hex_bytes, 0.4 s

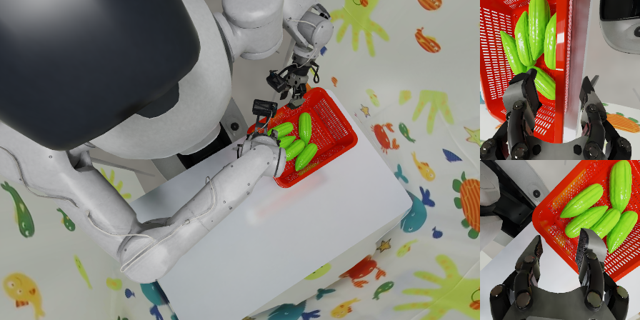R 78 772 204, 11 87 47, 98 -2 -18, 49. L 178 838 350, -17 77 -61, -49 47 73, 55. Camera 958, 0 99 16, 100 0 0

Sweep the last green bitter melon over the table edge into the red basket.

8008008008008008009787FE7FF5C08037FF7FF8BA
